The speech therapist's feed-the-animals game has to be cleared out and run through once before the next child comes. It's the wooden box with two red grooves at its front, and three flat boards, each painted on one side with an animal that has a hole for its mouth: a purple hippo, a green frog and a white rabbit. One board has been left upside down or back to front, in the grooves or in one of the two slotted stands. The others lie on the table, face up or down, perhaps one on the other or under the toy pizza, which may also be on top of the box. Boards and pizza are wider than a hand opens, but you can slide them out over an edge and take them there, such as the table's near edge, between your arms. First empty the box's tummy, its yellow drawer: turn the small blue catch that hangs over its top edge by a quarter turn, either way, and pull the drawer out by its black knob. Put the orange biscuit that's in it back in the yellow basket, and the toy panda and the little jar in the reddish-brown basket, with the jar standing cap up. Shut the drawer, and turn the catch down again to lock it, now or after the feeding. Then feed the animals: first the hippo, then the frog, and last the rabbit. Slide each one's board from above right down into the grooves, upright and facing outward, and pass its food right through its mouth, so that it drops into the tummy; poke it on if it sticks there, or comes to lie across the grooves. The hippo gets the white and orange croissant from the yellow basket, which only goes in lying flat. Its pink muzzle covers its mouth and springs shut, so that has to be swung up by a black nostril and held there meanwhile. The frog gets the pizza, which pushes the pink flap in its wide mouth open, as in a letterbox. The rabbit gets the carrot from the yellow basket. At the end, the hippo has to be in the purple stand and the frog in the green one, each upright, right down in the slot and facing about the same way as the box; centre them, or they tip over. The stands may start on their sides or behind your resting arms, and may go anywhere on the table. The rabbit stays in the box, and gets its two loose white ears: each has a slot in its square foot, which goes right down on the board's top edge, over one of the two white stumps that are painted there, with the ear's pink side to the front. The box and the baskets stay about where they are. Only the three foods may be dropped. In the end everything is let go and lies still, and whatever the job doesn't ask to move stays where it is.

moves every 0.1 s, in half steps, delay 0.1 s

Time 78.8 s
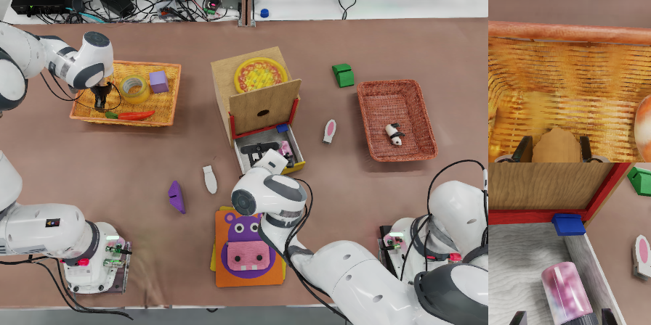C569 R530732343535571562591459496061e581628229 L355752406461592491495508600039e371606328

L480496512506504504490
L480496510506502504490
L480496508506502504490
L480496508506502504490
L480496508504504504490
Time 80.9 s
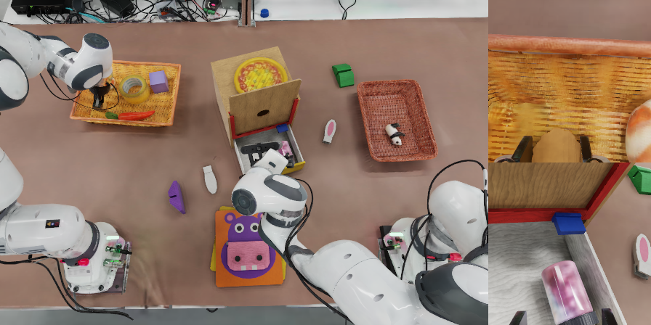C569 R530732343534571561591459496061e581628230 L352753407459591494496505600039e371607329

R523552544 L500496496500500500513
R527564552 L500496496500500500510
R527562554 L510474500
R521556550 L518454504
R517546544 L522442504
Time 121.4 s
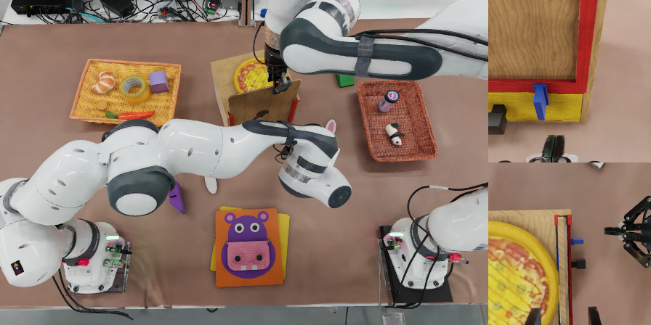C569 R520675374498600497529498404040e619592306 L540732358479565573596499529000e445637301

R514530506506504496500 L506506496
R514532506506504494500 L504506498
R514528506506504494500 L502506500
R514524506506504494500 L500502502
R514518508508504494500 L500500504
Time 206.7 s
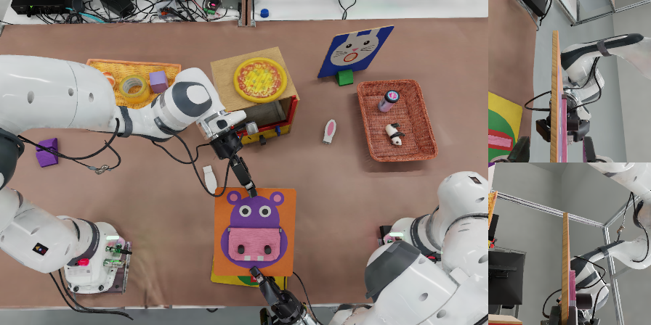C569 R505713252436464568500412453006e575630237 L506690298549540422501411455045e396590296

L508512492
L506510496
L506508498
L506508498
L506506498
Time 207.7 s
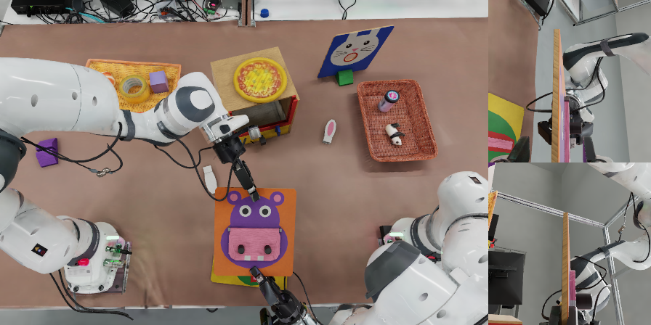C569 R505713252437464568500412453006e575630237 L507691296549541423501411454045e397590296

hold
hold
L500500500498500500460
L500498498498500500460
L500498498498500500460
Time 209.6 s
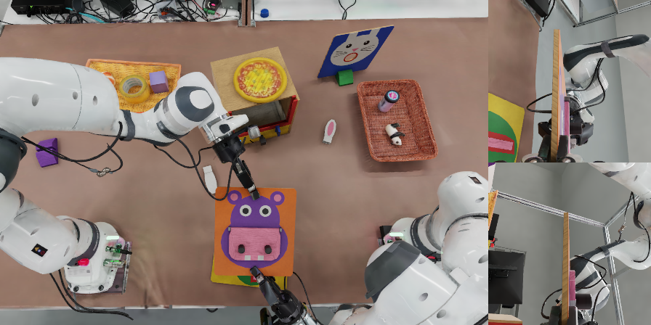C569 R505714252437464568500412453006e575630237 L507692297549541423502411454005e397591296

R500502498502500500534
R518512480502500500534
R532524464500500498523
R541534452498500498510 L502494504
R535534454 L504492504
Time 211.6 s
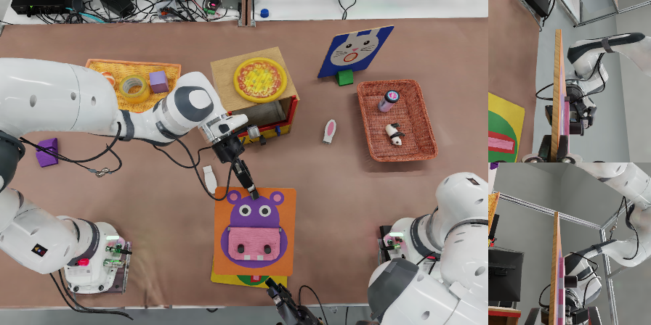C569 R516716241436463567500412452039e577634230 L507691297549541423502411454005e397590295

R502532492
R502526492
R500516496
R500504498
R498496502
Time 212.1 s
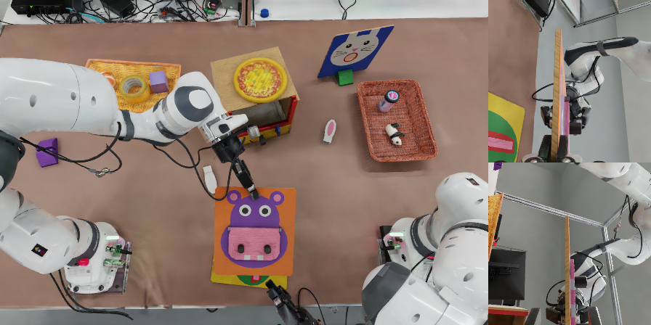C569 R516721240437463568500412453039e576638229 L507691297549541423502411454005e397590295

R498492502
R498492502
R500492502
R500492504
R500492502
R500492502
R500492502
R500494502
R500496504
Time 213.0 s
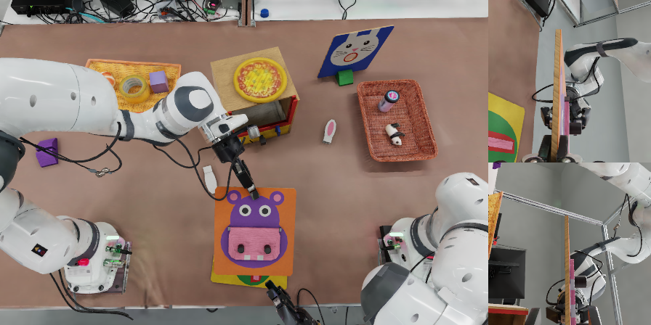C569 R516720240438463569501412453039e576638229 L507691297549541423502411454005e397590295

hold
hold
hold
hold
R498502500
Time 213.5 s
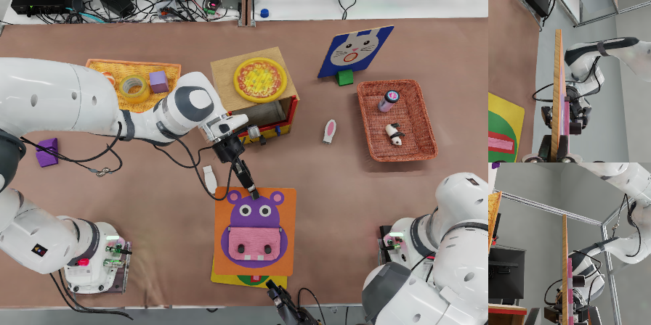C569 R516720240437463568501412453039e576637229 L507691297549541423502411454005e397590296

R496504500
R496504500
R496504500
R496502500
hold
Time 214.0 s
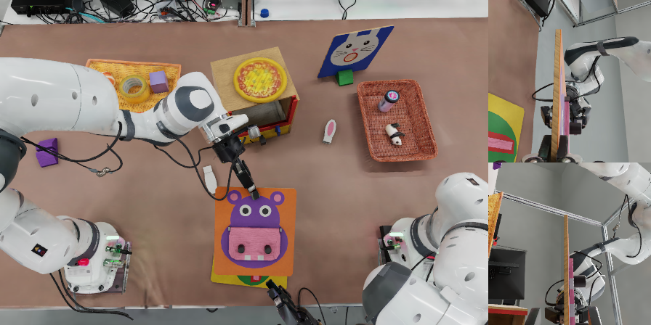C569 R516720240437463568500412453039e576637229 L507691297549540423502411454005e397590296

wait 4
L502482522510498502494
L505462546518496502494
L507446568528494504494
L501452558526494504494
R492476536508502492505 L499438576536492506494
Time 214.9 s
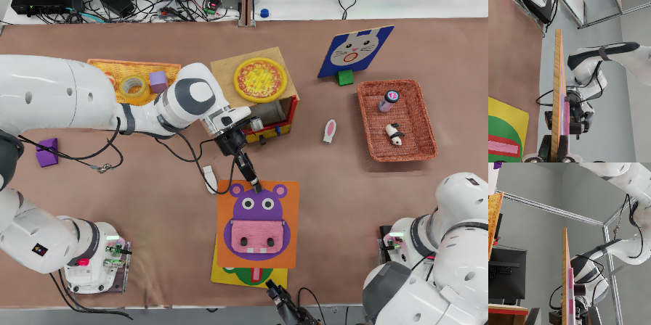C569 R516720240437464569500412453039e576636230 L510686304550545426502414449005e395590294

R485450574514506486505 L497428590544488509494
R481438596516508482505 L499424598548488509494
R481432602514506480500 L501420594546486507494
R481434594512504478500 L501424586542488505494
R489450562510498484500 L497448562532490504494
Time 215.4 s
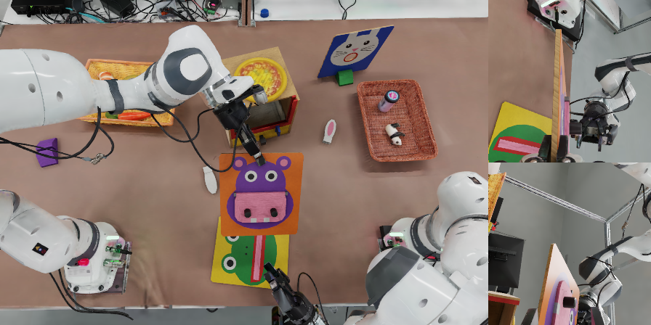C569 R514713254439464571490415448044e576629236 L511675318551561440507427432005e392587289

R491454556510498484500 L497452562532490504494
R491458556512498482500 L499450570532490504494
R489458566514500480500 L503440580536490502494
R489464552510498484500 L501446564530490502494
R491464560510498484500 L501442566530490502494
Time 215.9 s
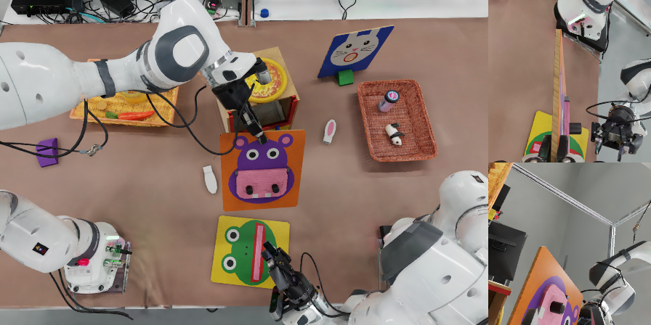C569 R513705269438466571478421443044e579617245 L512665330551573454512441420005e390586286

R491464564510500482500 L501440570534490502494
R491462572510500480500 L503432580538490502494
R491468556508500486500 L503442564530490500494
R495466560508500484500 L503438564530490500494
R497468564508500482500 L503436570532490500494
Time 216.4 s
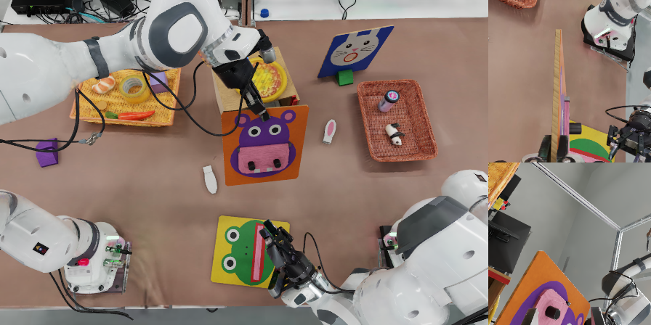C569 R512701281438469572469426441044e582610252 L513657340551579467516453413005e389586286

R497468572510500480500 L505430580538490502494
R497472556508500484500 L505438564530490500494
R499470560508500484500 L507434564530490498494
R501470564506500482500 L509434570532492498494
R503470572508500480500 L511428580538490500494
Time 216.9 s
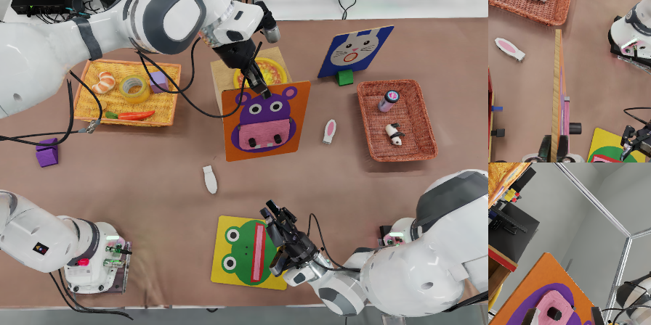C569 R514698294438473573458432439044e587603258 L513649351550585482520468407005e389586286

R501470558506500484500 L511438564530492498494
R505470560506500484500 L517436566530492498494
R507470562506502482500 L519434572532494498494
R509470572506502480500 L523428584536492500494
R505470556504500484500 L525440566528494498494
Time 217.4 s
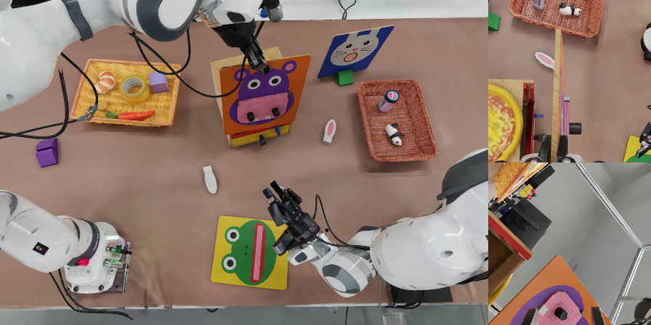C569 R517696310438479575447441439044e594597266 L512638364547588501526488404005e390586286

R509468560504500484500 L529466552522496496494
R513468562504502482500 L530492540520498494494
R517466572504502480500 L528510538520498496494
R509468554504500486500 L524508528516498496494
R513466558504500486500 L520500518512498496494
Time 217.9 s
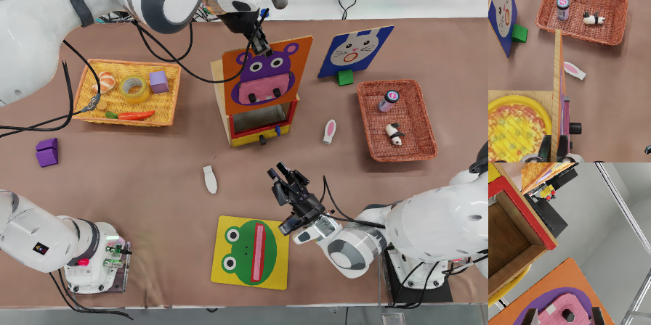C569 R521694324439486578437449442044e604591272 L514637372547588510528496404005e391587289

R517464560502502484500 L516492508510498496494
R523466572502502480500 L514486506510498496494
R515464556502502486500 L512484504512500496494
R521460558504502488500 L514484504512500496494
R523458560504502486500 L510486502508500496494
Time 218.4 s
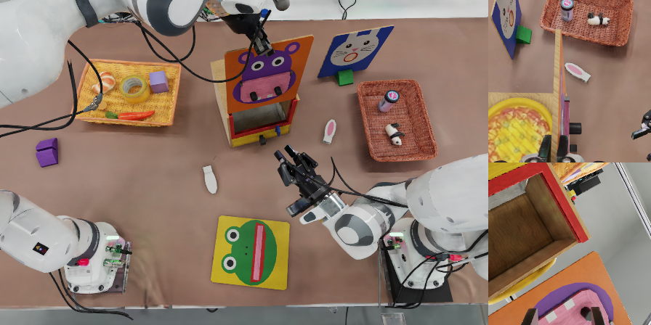C569 R527693336441495581429456445044e615587277 L515637373547587512528498404005e392588290

R527460570502502482500 L504492498
R519462556502502488500 L498496500
R525456560502502488500 L494498500
R529456560502502486500 L492500500
R537458570502504482500 L492500500
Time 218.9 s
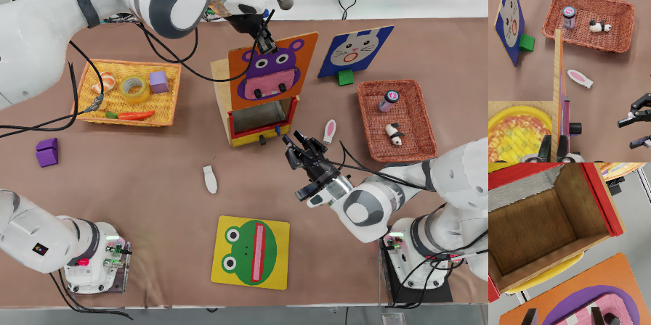C569 R534692347443504582422464448044e627584279 L517636373548586513528500404005e392587289

R527456558504502488500 L492500500
R531454560502504488500 L492500498
R535458562502504486500 L494500498
R543458573502504484500 L496500496
R531458560504502490500
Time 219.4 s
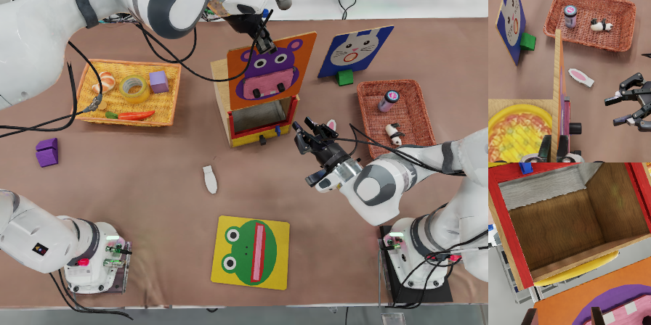C569 R542691357448513584417471453044e638584280 L516636373548587514528500404005e392587289

R537456562502504488500
R541458565502504486500
R549460575500504484500
R535456564502504490500
R537456568502504488500
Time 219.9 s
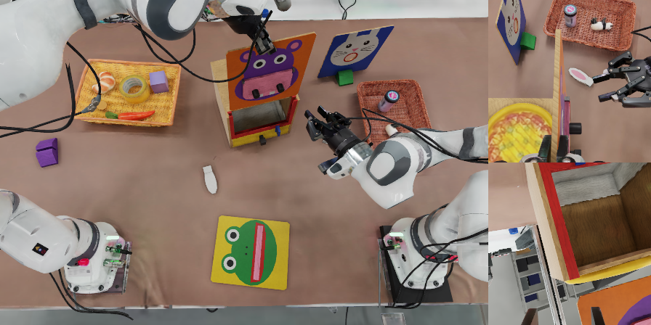C569 R552691366453522585412478457044e647584278 L516636373548587514528500404005e392587288

R541460571500504486500e524504478
R551464581498506484500e518502480
R539462572502504488500
R543464575502504488500
R547472573500504486500
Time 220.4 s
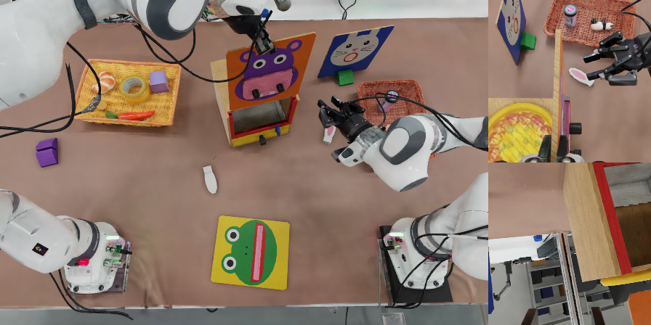C569 R562691375459532585409484462044e652585275 L516636373548587514528500404005e392587288

R559478579498506484500
R543474571502504488500
R547476573500506488500
R553484573500506486500
R559490577498506484500
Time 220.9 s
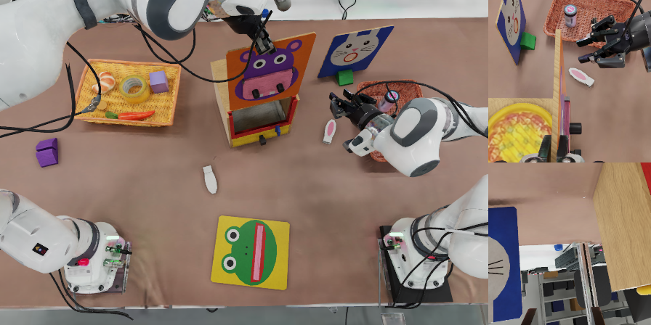C569 R573693382465540585406490466044e654585274 L516636373548587514528500404005e392587288

R549490573500504486500
R545492571500504488500
R537496566500504488500
R533500566500504488500
R529502564500502486500e476496538
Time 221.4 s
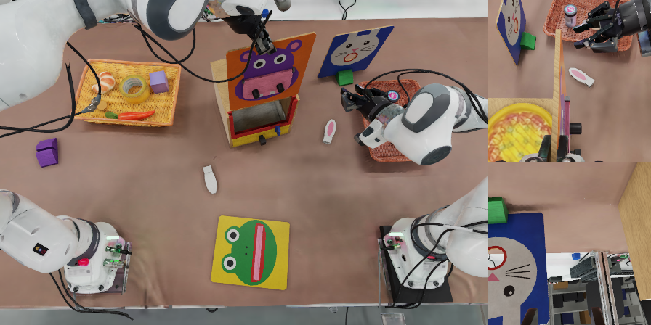C569 R583694387471547583405493470044e655585274 L516636373548587514528500404005e392587288

R525502562502502488500e476496540
R519500560502502488500
R513496556504500490500
R509494556504500490500
R509496556504500490500
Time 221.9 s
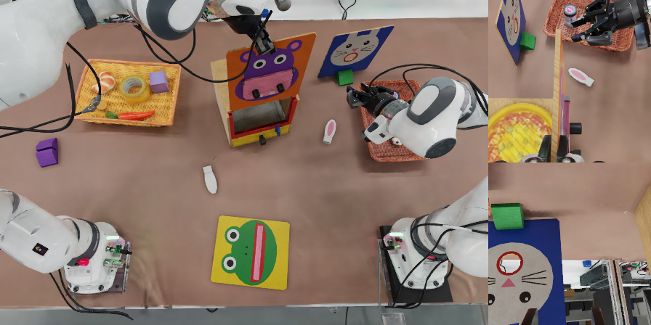C569 R588696389474550582404496472044e655585275 L516636373548587514528500404005e392587288

R509496556504500490500
R507494554504500490500e482498536
R505492552506500492500e484498534
R501490548506500494500
R497486546506500494500
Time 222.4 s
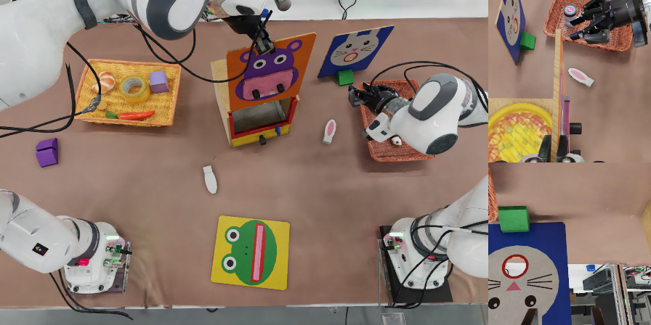C569 R590698391475552582404497472044e655585277 L516636373548587514528500404005e392587288

R495484546508500494500
R495484546508500494500
R497488542506500494500
R498494532506500496500
R498500520
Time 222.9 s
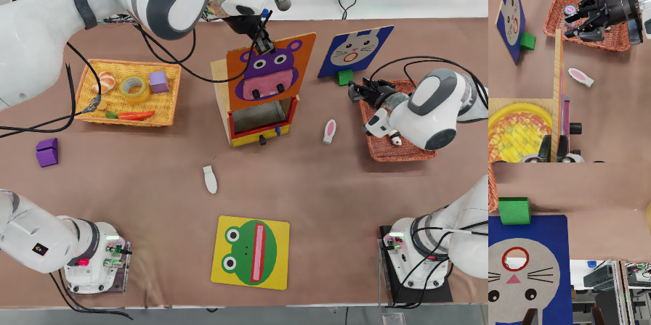C569 R590696396476551583404499472044e654585279 L516636373548587514528500404005e392587288

R500502508
hold
R502498496
R502494496
R502496494
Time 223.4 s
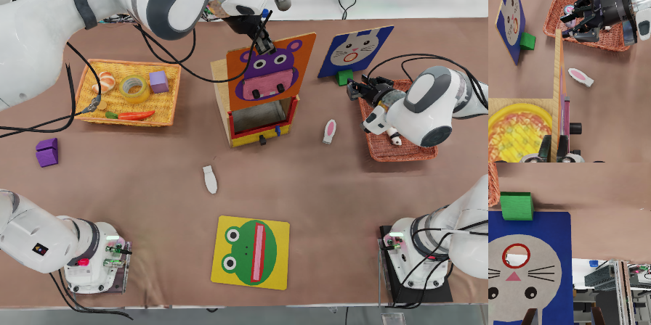C569 R589696397476550583404501472044e651585281 L516636373548587514528500404005e392587288

R502496494
R502496494
R502496494
R502496494
R502496494
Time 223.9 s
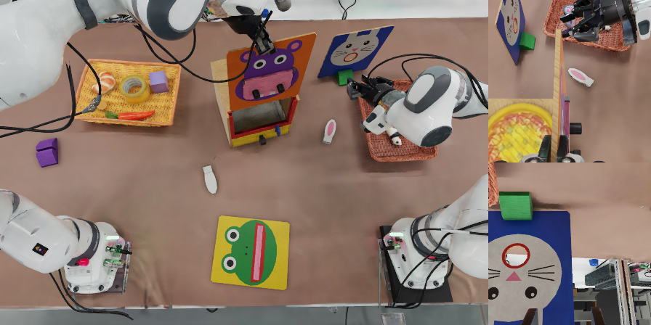C569 R590696397476550583404501472044e651585281 L516637373548587514528500404005e392587289

R502496494 L500504500
R500496494 L498512500
R500494496 L496516500
R500494496 L494522500
R500494498 L492520498
R500496498 L488522496
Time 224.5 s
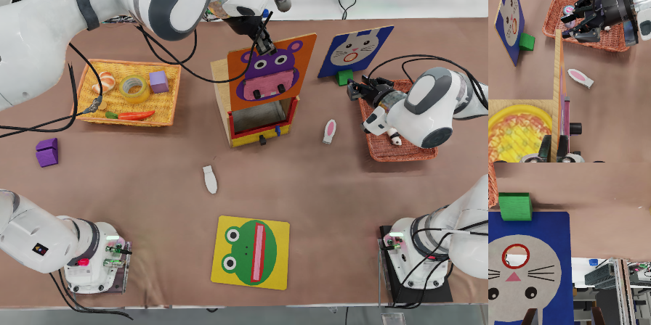C569 R589696397476550583404500472044e652585280 L516638374549586513528499404005e392587289

L486524494
L486522494
L486516494
L486510494
L486506494
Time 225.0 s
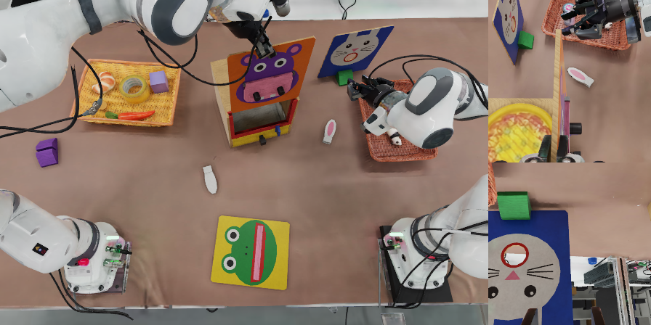C569 R589696396475549583404499472044e653585280 L516641374549586513527499404005e392587289

L486506492
L488506492
L488504492
L488502492
L488498492
L490496494
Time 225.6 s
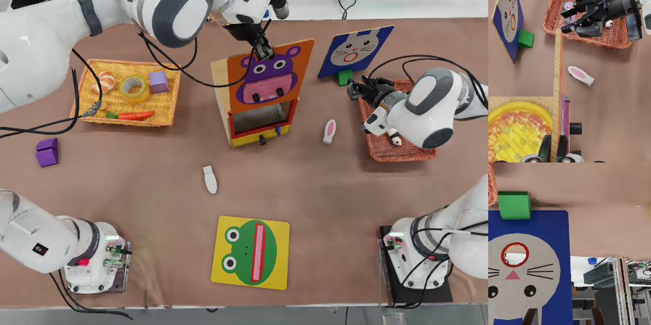C569 R589696396475549583404500472044e653585280 L516642373548586513528499404005e392587289

L492496496
L494498500
hold
L500502504
L502502504
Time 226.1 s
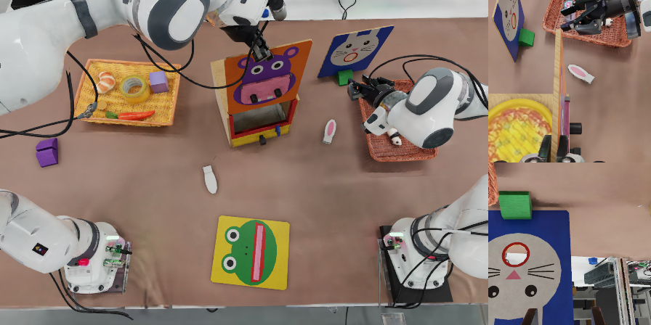C569 R590696396475549583404500472044e653585280 L514641372548587514528500404005e391587287

L504500504
L504500502
L504500502
L504500502
L504500502
L504500502
L506498504
L506498504
L506498504
L506498504
L506498504
L506498504
L506498504
L506498504
L506500504
L506500502
L504502502
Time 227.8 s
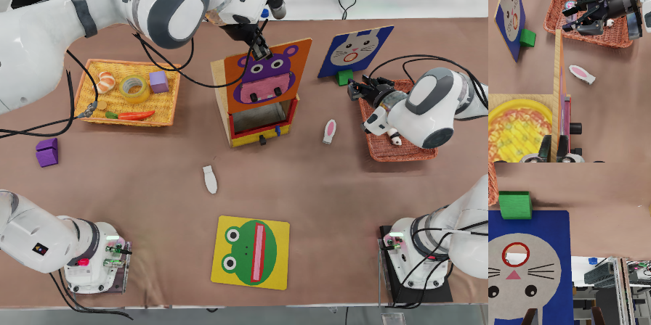C569 R590696396475549583404500472044e653585280 L514641373548586514528500404005e391587287

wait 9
L496506498
L496512498
L496518498
L496524498502500500495
L496528498
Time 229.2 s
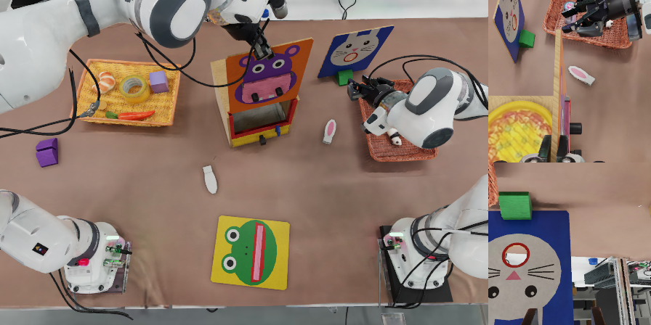C569 R590696396476550583404500472044e653585280 L515641373549586514528499404005e391587288

L496530498
L496524500
L498518500
L498512498
L498510498
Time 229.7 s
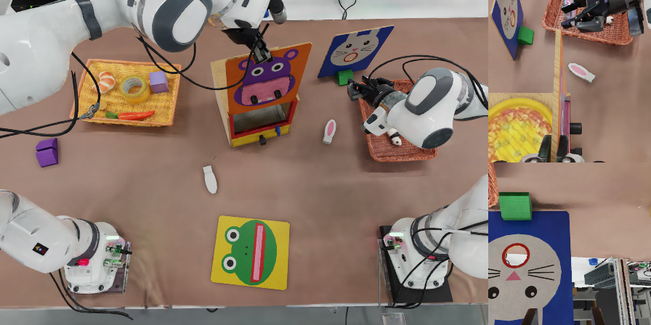C569 R590696396476550583404500472044e652585280 L515644373548587513527500404005e391587288

L498510498
L498510498
L498508498
L496504498
L496500498
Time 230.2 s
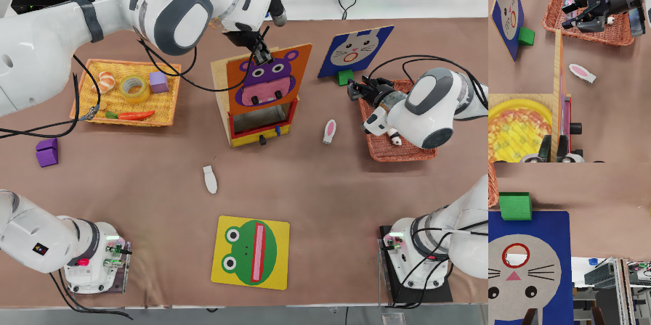C569 R590696396476550583404500472044e652585280 L515646373548586514528500404005e391587288

L496496498
L496496498
L496496498
L496496498
L496496498
L496496498
L496498498
hold
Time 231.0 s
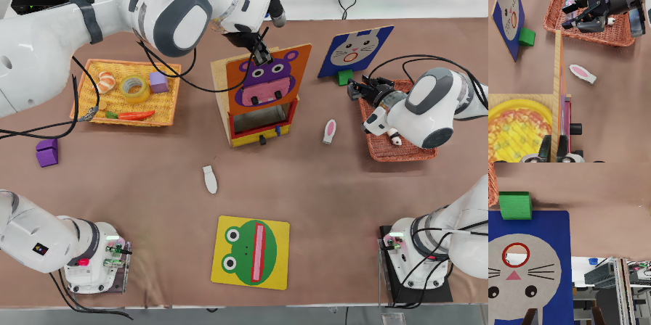C569 R590696396476550583404500472044e652585280 L515645373549586515528500404005e391587288

hold
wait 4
L500514500
L500528498500500498495
L502542498
L500552498
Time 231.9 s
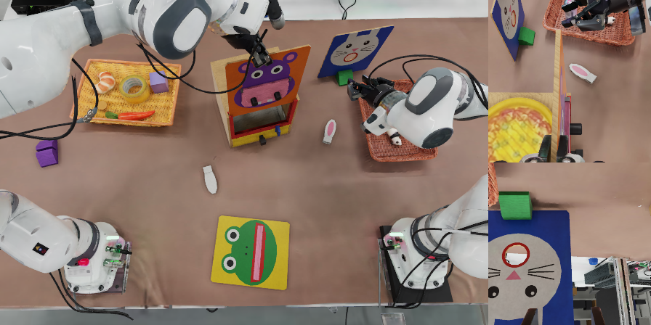C569 R590696397476550583404500472044e652585280 L515648373549586515528500404005e391587287

L500556498
L502556498
L504556498
L508556498
L510558500
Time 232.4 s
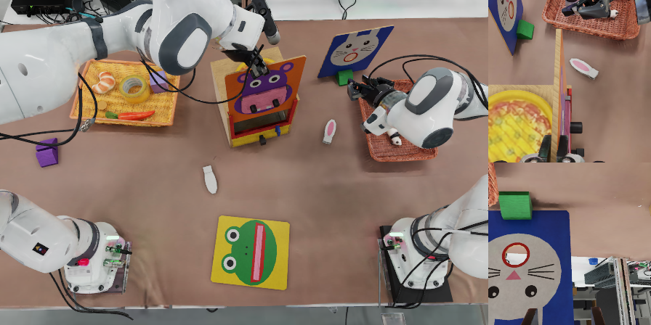C569 R590696397476550583404500472044e652585280 L513658373549586515528501404005e391587288

L512560500
L514564500
L516566502
L516570502
L516572500
